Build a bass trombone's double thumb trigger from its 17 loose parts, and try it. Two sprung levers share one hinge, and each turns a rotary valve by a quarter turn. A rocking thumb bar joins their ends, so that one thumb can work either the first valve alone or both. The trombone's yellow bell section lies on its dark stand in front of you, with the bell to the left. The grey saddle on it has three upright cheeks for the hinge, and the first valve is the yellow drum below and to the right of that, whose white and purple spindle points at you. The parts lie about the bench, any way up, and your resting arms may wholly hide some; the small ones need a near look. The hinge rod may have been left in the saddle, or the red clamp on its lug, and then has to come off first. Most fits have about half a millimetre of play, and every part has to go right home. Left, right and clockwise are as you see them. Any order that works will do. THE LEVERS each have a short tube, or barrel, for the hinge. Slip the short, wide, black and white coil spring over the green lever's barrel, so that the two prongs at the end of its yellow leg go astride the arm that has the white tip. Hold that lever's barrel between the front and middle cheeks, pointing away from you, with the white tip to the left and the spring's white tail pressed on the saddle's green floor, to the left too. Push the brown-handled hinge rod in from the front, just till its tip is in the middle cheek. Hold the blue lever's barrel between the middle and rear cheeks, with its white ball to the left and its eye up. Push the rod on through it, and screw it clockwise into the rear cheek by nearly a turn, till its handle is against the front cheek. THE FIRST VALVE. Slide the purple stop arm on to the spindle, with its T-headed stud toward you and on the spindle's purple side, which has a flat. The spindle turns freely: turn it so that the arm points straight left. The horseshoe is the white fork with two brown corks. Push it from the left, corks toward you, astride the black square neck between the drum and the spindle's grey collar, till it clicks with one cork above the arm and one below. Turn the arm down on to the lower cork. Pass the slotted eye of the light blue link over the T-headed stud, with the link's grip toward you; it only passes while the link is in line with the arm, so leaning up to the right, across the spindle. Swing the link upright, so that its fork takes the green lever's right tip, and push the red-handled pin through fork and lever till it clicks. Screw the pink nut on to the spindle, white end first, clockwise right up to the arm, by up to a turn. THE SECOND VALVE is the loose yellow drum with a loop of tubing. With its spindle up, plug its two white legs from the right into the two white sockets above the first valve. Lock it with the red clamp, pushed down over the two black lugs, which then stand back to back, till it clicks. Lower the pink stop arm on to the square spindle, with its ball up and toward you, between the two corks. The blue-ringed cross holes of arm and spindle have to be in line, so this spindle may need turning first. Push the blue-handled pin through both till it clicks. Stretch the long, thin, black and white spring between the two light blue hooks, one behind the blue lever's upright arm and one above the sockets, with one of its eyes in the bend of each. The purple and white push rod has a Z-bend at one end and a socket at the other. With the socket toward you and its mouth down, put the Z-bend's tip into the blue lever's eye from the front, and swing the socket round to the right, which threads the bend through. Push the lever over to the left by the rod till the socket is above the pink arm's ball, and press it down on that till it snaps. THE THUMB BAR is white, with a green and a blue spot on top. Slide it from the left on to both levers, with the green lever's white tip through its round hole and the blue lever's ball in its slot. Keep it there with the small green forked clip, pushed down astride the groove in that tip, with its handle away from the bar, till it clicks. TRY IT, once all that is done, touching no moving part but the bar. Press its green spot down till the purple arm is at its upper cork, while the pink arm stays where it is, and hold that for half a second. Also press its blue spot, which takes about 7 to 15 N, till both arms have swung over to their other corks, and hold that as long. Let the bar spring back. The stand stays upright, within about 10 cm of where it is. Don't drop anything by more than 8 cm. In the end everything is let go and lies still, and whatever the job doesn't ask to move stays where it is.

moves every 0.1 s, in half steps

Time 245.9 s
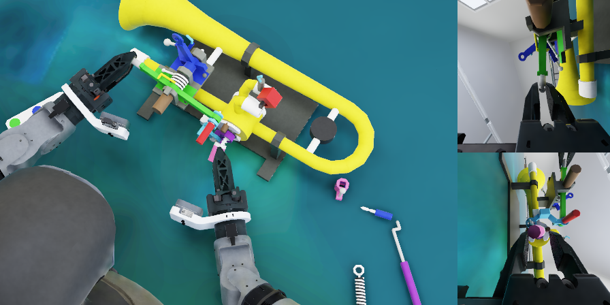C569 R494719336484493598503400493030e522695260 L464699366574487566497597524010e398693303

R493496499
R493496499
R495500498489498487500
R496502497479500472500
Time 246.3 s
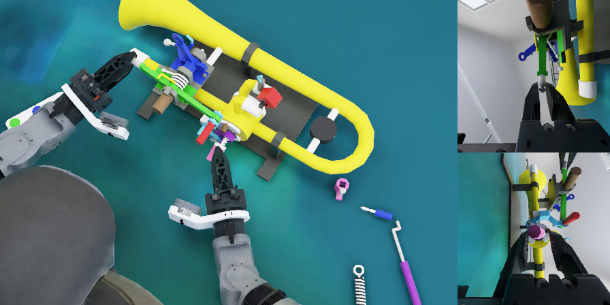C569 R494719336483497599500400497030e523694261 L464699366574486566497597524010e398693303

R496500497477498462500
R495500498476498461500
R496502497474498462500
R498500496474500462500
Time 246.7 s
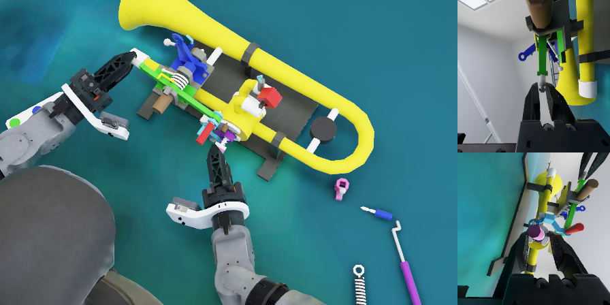C569 R493720336483517597477404513030e527689264 L464699366574486566497597524010e398693303

R498502496474500462500
R500502496473500460500
R502504495473500460500
R502504495473500460500e503478528
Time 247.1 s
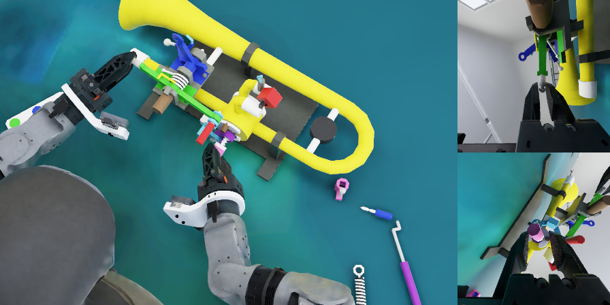C569 R493720336490537592454416529030e528684270 L464699366574486566497597524010e398693303

R502504495474500462500e499480530
R498500496476498461500
R499500498476498461500
R503502496476500461500
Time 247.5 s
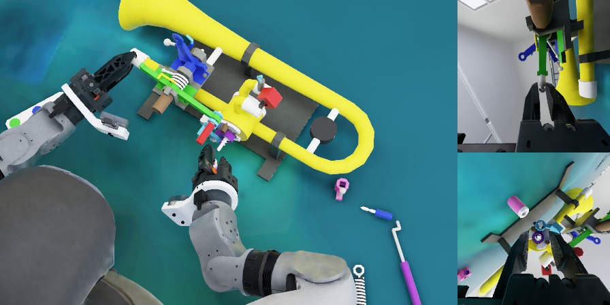C569 R493720335500553585436435540030e527679277 L464699366574486566497597524010e398693303

R504504496474502462500
R503504496473502460500
R504504498473502460500
R508502498475502459500
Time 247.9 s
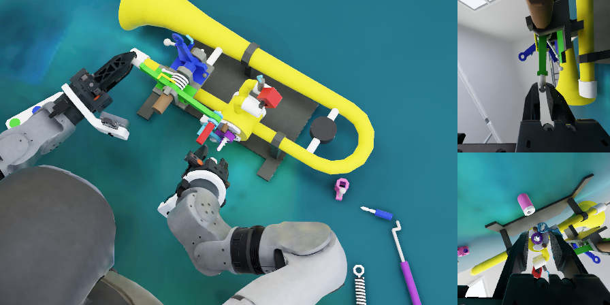C569 R493720335513564576423459548030e523674285 L464699366574486566497597524010e398693303

R513504498475502459500e477482530
R513506498473504460500e474482529
R512502501473504460500
R511498504473504460500
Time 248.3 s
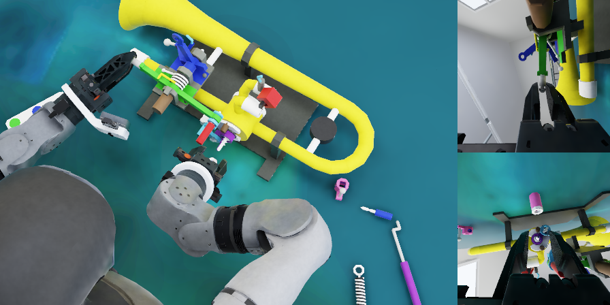C569 R493721334529570565416487552030e518671291 L464699366574486566497597524010e398693303

R513500500473506460500
R513500500473506460500
R514498502475506459500
R514498502475506459500
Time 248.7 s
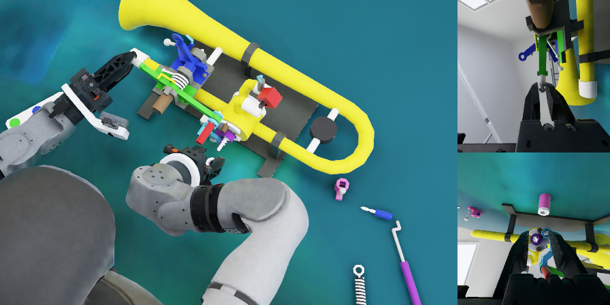C569 R493721334546570554416516551030e511668296 L464699366574486566497597524010e398693303

R515498504484506472470e462476519
R515498504491506487470e480480510
R514498502498508496484
R508500503
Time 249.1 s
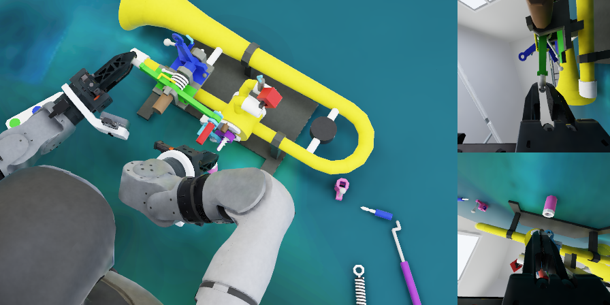C569 R494721334552570549418526551000e507665298 L464699366574486566497597524010e398693303

R507496505
R507496505
R504496504
R502498504
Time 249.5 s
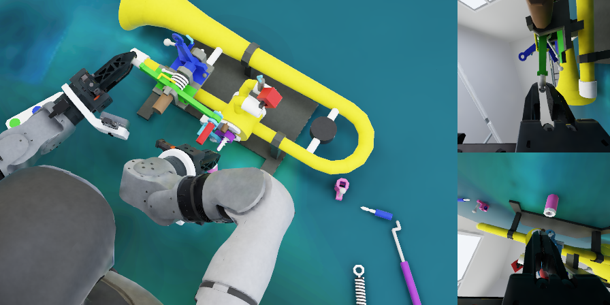C569 R495721334553569549419526552000e507665299 L464699366574486566497597524010e398693303

hold
hold
hold
hold
R501500502509498513500
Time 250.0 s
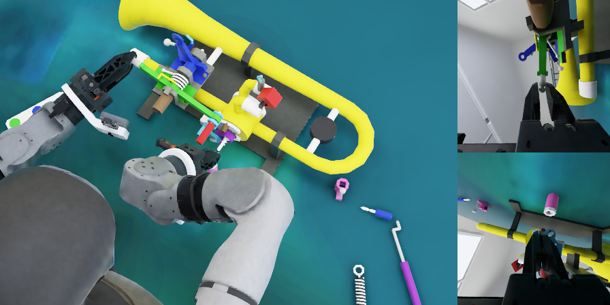C569 R495721334553569549419525553000e507666298 L464699366574486566497597524010e398693303

R499500503518498527500
R497500504524498535500
R492496506528498538500
R490494507529498539500e533504481
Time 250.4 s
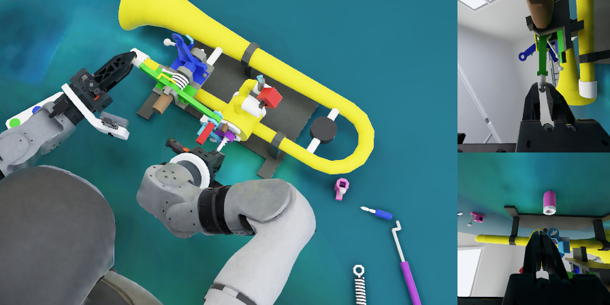C569 R496722334541572557418502557000e514667295 L464699366574486566497597524010e398693303

R488494508529496539500e532508479
R487498506527496540500
R487496506529496539500
R487494504529496539500
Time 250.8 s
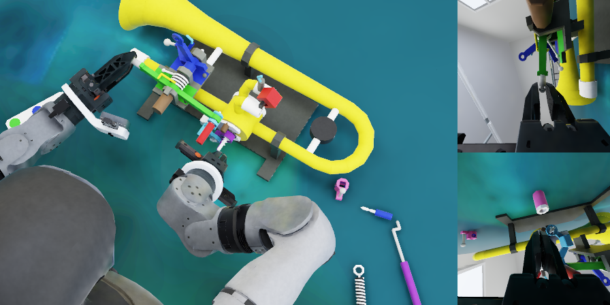C569 R496722335526571566420478556000e519669291 L464699366574486566497597524010e398693303

R486490507529496539500
R487490506529496539500
R486488507529496539500
R487488506530496538500
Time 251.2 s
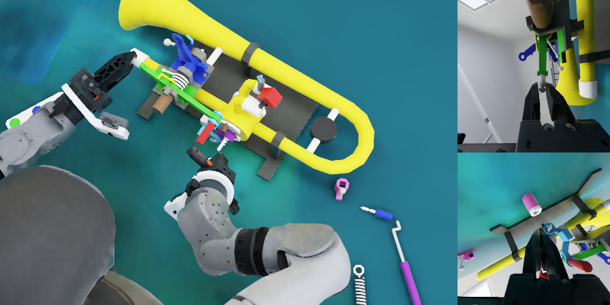C569 R495723335509563577429450549000e525675283 L464699366574486566497597524010e398693303

R487486506530496538500
R489486505529498539500
R489488505527498540500
R491488504527498540500
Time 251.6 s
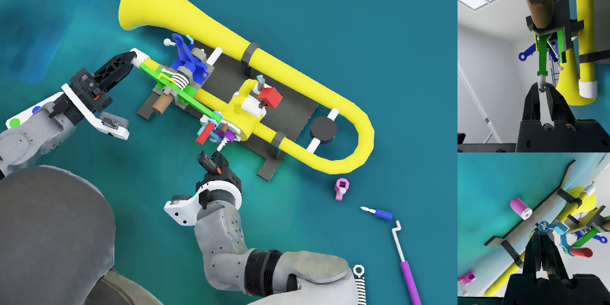C569 R494722336495550586444427539000e528680275 L464699366574486566497597524010e398693303

R492488506529498539500
R494488505528498538500e502534450
R494488505528498538500
R496486506520498526500
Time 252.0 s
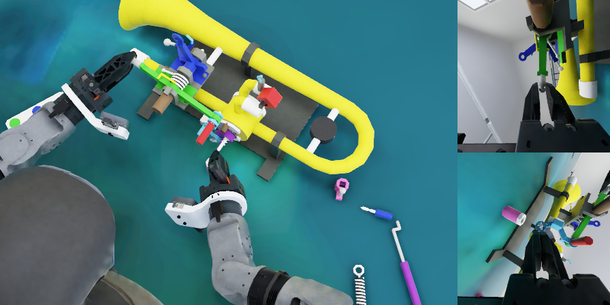C569 R493722336486535593462412527000e528686267 L464699366574486566497597524010e398693303

R496488506511498513500
R495490503504498504500
R496488500
R496488500
